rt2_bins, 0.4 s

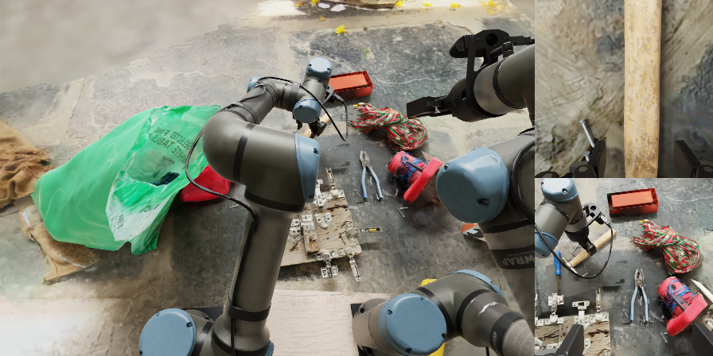R 378 -307 504, 49 1 -87, 2 -100 0, 88. L 685 -136 40, 0 0 -100, -73 -68 0, 60. Camera -26 53 1012, 47 -3 -88, -6 -100 0

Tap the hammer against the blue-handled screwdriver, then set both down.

0 128 128 128 128 128 128 0 128 128 115 128 128 127 197
